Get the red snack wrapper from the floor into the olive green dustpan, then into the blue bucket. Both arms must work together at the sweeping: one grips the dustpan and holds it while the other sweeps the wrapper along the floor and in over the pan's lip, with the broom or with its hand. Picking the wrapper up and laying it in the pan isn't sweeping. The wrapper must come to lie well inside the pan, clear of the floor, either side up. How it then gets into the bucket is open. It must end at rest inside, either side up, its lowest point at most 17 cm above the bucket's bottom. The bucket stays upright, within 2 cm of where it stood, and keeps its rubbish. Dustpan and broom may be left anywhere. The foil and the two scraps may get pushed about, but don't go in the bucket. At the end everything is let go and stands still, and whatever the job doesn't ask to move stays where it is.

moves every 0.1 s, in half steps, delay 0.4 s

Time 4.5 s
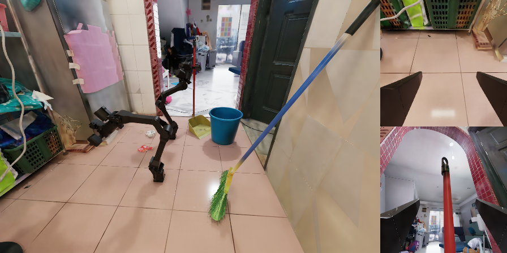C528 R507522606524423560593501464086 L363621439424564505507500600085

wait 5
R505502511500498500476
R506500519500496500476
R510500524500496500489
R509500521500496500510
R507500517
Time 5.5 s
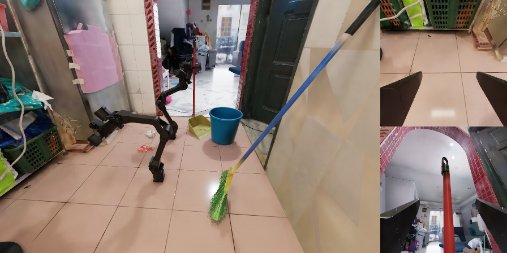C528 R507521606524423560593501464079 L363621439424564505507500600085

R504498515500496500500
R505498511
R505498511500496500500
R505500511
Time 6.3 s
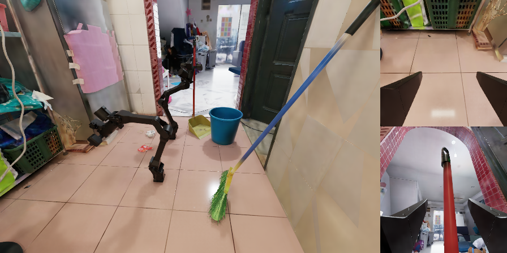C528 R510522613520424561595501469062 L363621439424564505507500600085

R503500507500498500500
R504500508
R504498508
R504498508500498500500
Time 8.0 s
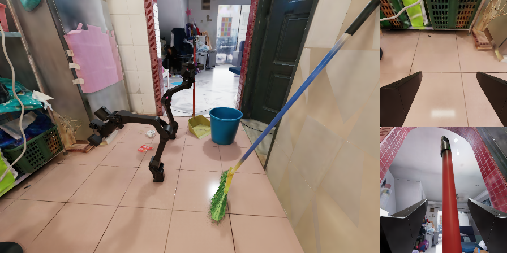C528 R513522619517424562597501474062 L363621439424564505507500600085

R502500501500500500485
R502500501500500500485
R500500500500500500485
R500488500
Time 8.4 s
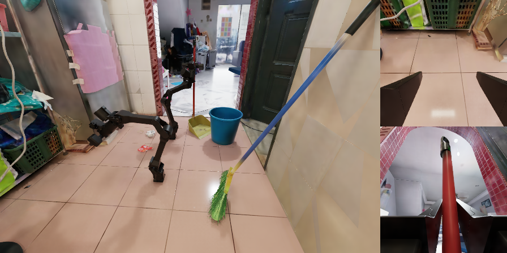C528 R512522619517423562597500474016 L363621439424564505507500600085

R500476500
R498468499
R495466497
R498466496
R498466496
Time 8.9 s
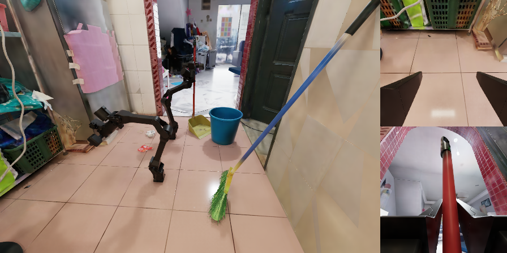C528 R513520620518424563597501474016 L363621439424564505507500600085

R497468498
R497470498
R497480498
R497490498
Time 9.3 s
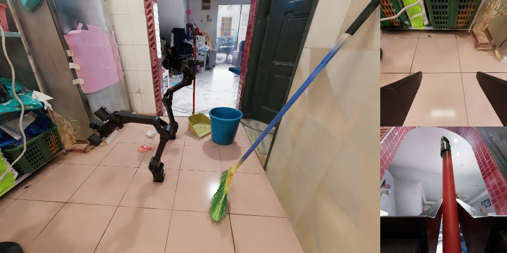C528 R513514619517424562597501474016 L363621439424564505507500600085

hold
hold
R495498497
R496498499
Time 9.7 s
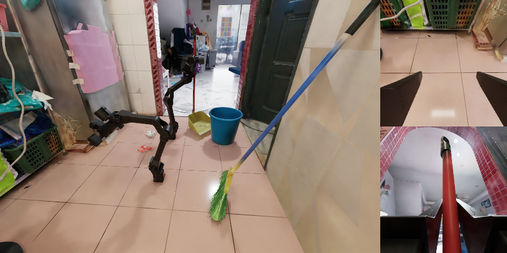C528 R513510619517424562597501474016 L363621439424564505507500600085

hold
R497498498
hold
hold
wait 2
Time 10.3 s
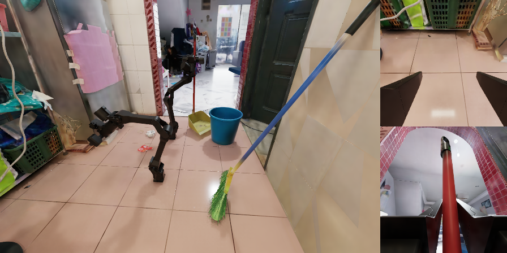C528 R513510619517424562597501474016 L363621439424564505507500600085

R496498502500498500490
R485496511500494500490
R467494523500486500490
R450492533500478500490
R432488537500474500490
R415484540500468500490
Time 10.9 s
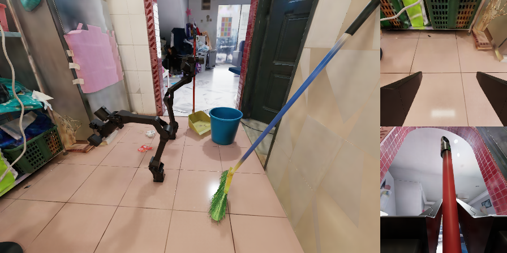C528 R512510620517424562597501475016 L363621439424564505507500600085

R401482540500462500490
R386482536500458500490
R376480529500456500490
R365478517500452500490
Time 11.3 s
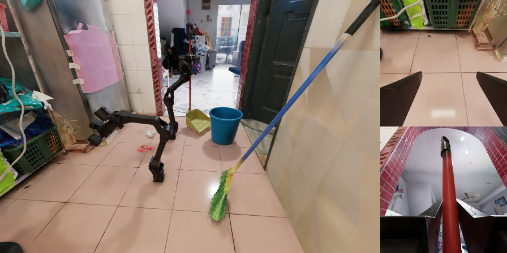C528 R498507627505424564600501493016 L363621439424564505507500600085

R361480506499450502490
R355480493499448502490
R355480476500448500490
R359480463500448500490
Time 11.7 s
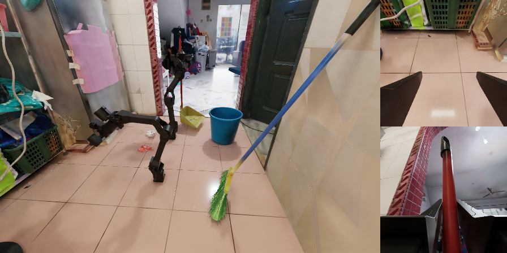C528 R477504633487424563598500520016 L363621439424564505507500600085

R367480449500448500490
R378482437500450500490
R388484430500450500490
R401484425500454500490
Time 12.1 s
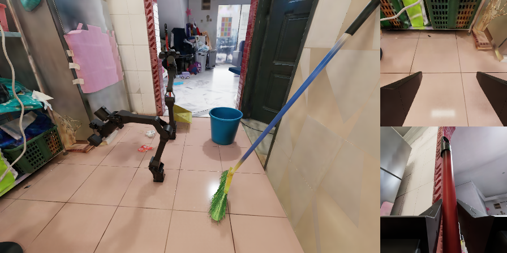C528 R447499630466423555584501554016 L363621439424564505507500600085

R418484422500458500490
R430488426500462500490
R444490431500464500490
R455492439500470500490
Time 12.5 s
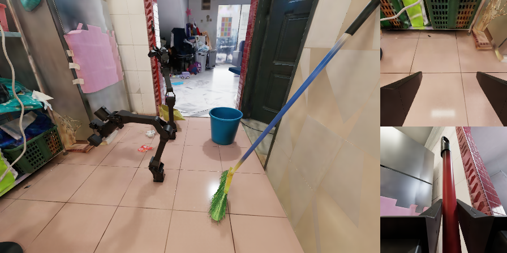C528 R423496617449423539560501580016 L363621439424564505507500600085

R467494450500476500490
R477496464500482500490
R488498479500490500490
R493500493
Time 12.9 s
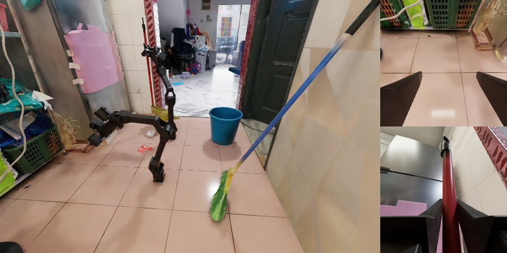C528 R409493601440423523536501593016 L363621439424564505507500600085

R497500500
hold
hold
hold
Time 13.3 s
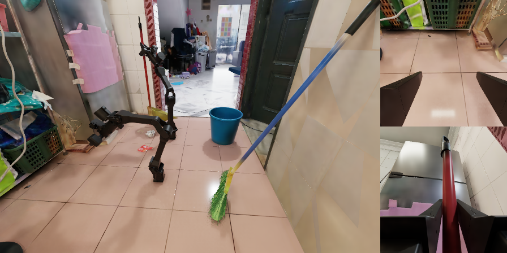C528 R406492595439423518527501596016 L363621439424564505507500600085

R497500498
R491502489500494500490
R483500476500488500490
R476500465500484500490
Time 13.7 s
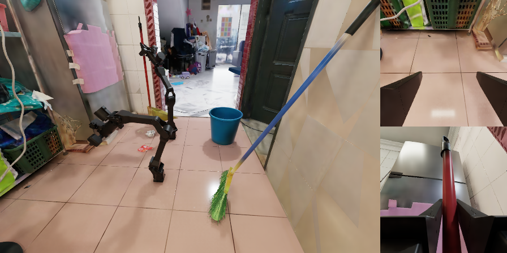C528 R406492595439423518528501596016 L363621439424564505507500600085

R470500449500478500490
R466502441500474500490
R465500426500470500490
R463502417500466500490
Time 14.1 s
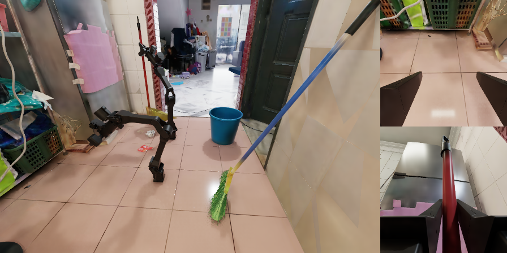C528 R403492591437423514520501598016 L363621439424564505507500600085

R470500405500462500490
R474500395500460500490
R482500387500458500490
R491502381499456502490
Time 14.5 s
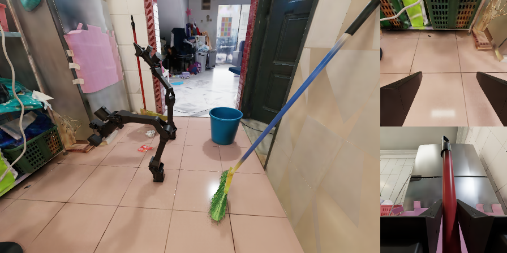C528 R395492576436423500500501600016 L363621439424564505507500600085

R502502376499454502490
R510502375500454500490
R525502375500456500490
R534502380500456500490
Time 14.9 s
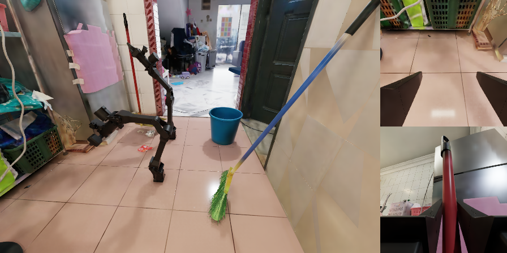C528 R391493554439423482470501595016 L363621439424564505507500600085

R541504384501456498490
R553502391500456500490
R560502398500458500490
R565502409500462500490
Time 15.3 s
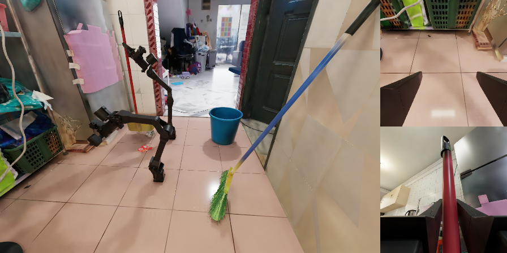C528 R396493528448423464442501581016 L363621439424564505507500600085

R566502422502466501490
R565502433502468501490
R561502445501470498490
R552502454501476498490
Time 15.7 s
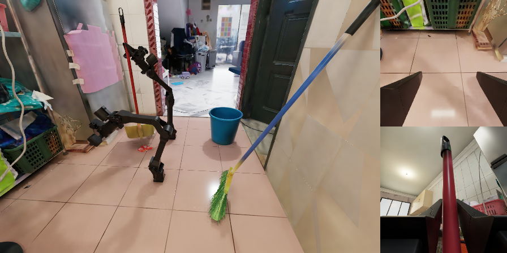C528 R406493510459423451422501563016 L363621439424564505507500600085

R543502464500482500490
R533500477500488500490
R519502487500492500490
R508500496
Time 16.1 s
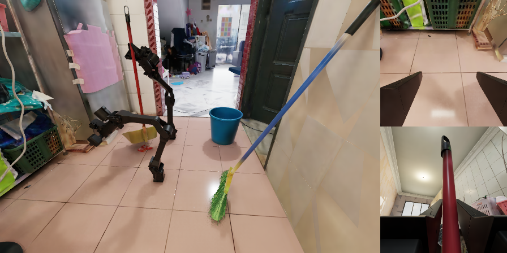C528 R420494495472424442409501543016 L363621439424564505507500600085

hold
hold
hold
hold
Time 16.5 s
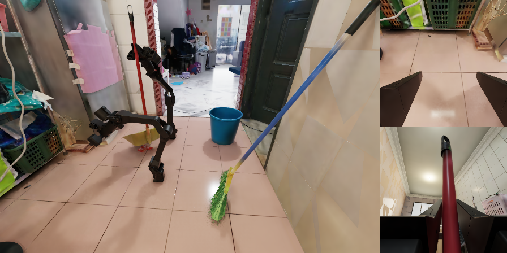C528 R424494492475423441407501537016 L363621439424564505507500600085

R503502495
R518506481500494500490
R538516461500486500490
R560524447497482500490
R580532439497478500490
R600536439499474502490
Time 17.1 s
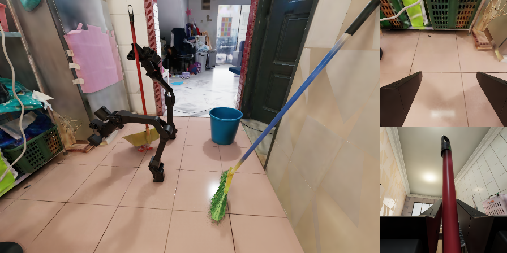C528 R426495490477424440407501536016 L363621439424564505507500600085

R615542445500472500490
R625546456500474500490
R625546469498474499490
R618546479500476500490
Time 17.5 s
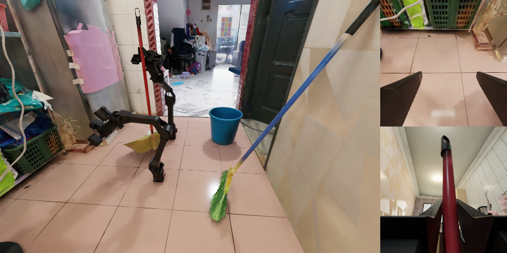C528 R439500480485423438403501523016 L363621439424564505507500600085

R602540491502480501490
R579530500502486501490
R548518502500492500490
R519508504
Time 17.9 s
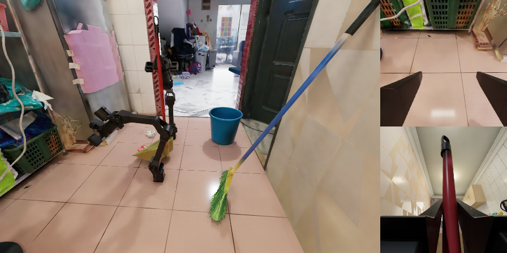C528 R467510471498423436400501502016 L363621439424564505507500600085

R503502502
hold
hold
hold
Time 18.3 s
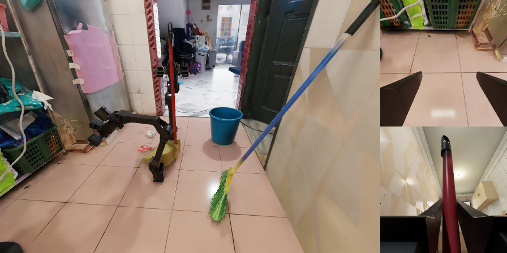C528 R478515471502424436400501496016 L363621439424564505507500600085

L498504506501502498500
L491512523503504492500
L484526547503510482500
L478542573504516473500
L476554596504518466500
L481568617505520459500
L494580633502522455500
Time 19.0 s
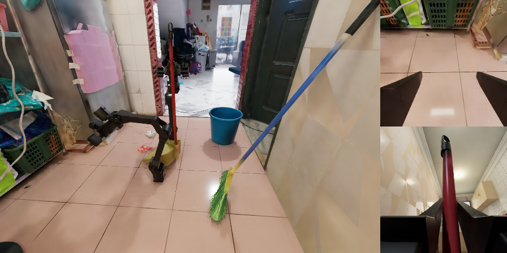C528 R478515471502423436400501496016 L362623442426567508509499600085

L508590643496524453500
L525600651492524450500
L544606649486524451500
L562608645482522453500
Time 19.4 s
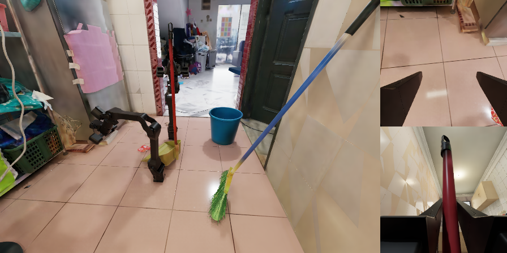C528 R478515471502423436400501496016 L358637466450585519523492597085

L575606632479520458500
L585602615476518461500
L591596597476518465500
L585584578478514472500
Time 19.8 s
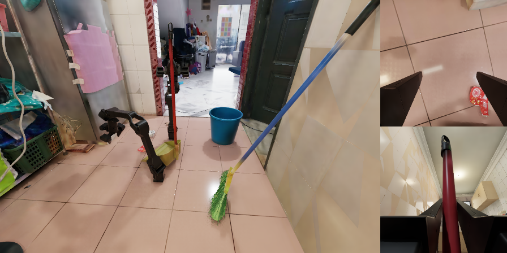C528 R478515471502423436400501496016 L367658495484597516535491593085

L573570557481512479500
L557552538483508486500
L535530520489506492500
L514512508
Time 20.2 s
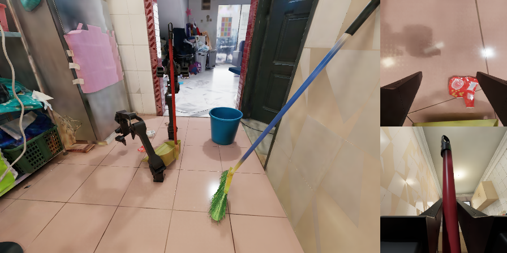C528 R478515471502423436400501496016 L385677515509600499545496589085

hold
hold
hold
hold
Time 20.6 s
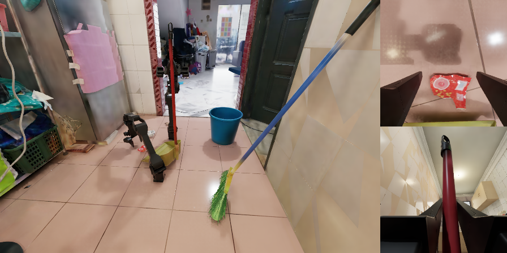C528 R478515471502423436400501496016 L393684519516598491548500588085

hold
R496506502 L499506502500500500481
R493512503 L500512503500500500481
R493516503 L499514502500500500492
R494516501501500498490 L500512500500500500509
R493514503 L500512500
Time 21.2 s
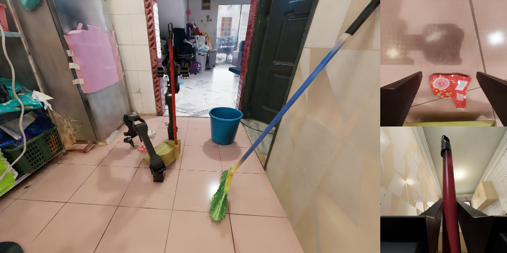C528 R478515471502423436400501496016 L393684519516598491548500588079

R496512502 L502512501
R497512500 L502510501
R496510502 L500510500
R496508502 L500510500
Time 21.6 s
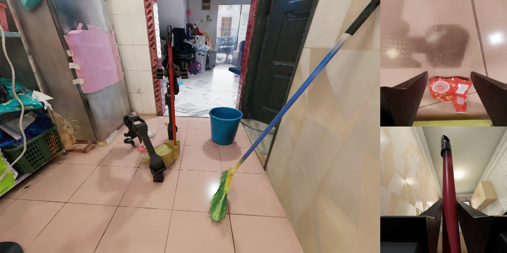C528 R477517472502423436400501496016 L392686520516598491548500588066

R496508502501502498490 L500508500
R497510500 L500508500
R496510499 L500508500
R496510499 L502510501
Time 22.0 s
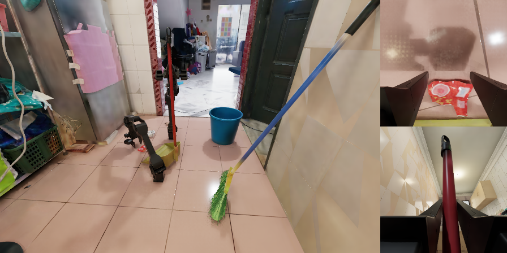C528 R476519472501423436400501496016 L392688520516598491548500588065

R496512499 L503510500
R494510501 L503510500
R496512499 L500508500
R496512495 L500506500
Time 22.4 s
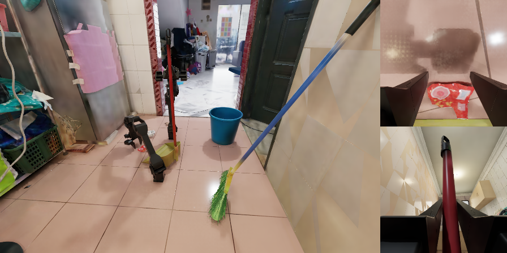C528 R475521473501423436400502497016 L392690520516598491548500588065

R496510495 L500506500
R497510493 L500506500
R499508494 L500504500
R500510490 L500504500
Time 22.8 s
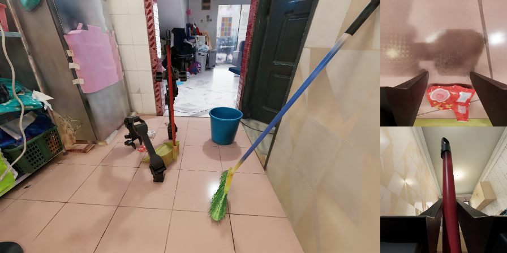C528 R474522474501423437400501497016 L393691520516598491548500588065

R500510490 L500504500
R500508490 L501504498
R500508490
R500508493
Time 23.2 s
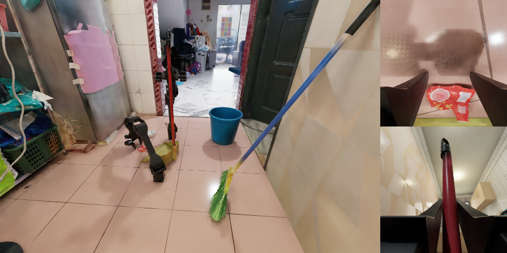C528 R474522475501422437400501496016 L393691520516598491548500588065

R499508492 L502504501
R501510488 L500504500
R500508490
R501508491
R500510490
R499508492 L500504500
R500508490
R500506493 L500504500
R500506493
R500506493 L501504498
R500506493
R500506493 L502504501
R500508493
R500506493
R500508490 L503504500
R500506493
R500506493
R500506493 L501504498
R500506493
R500506493
R499504494 L503500500
R500502493 L507496497
R500502493 L516496492
R499502494 L526500487
R501504496 L529500486
R500504497 L526502487
R501504496 L529500486
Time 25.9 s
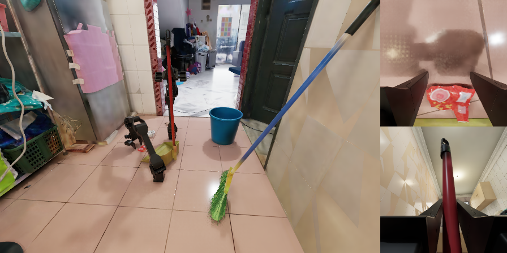C528 R474522474501423437400501497016 L393691519516598491548500588065

R499504494 L528500485
R500502497 L525500489
L525500489500498500500
L526500487
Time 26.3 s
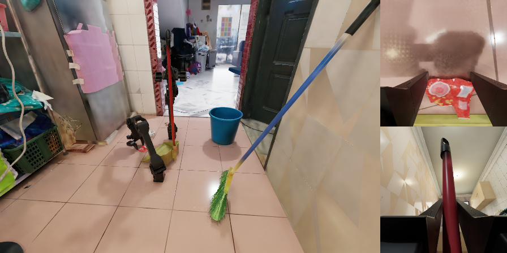C528 R474522474501423437400501497016 L399691517515598491548500588065

L528500485
L529500486500498500500
L529500486
L526500487
